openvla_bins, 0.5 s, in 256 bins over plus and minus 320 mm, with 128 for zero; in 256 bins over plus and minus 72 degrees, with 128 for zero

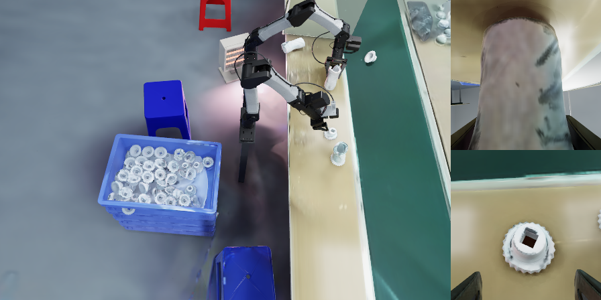R 486 -131 1523, 70 39 60, -11 89 -45, 68. L 573 -397 1675, -16 98 12, 97 18 -15, 59. Camera 1389, 0 -46 -89

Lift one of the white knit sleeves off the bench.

128 128 128 128 128 128 172 128 128 128 128 127 128 46
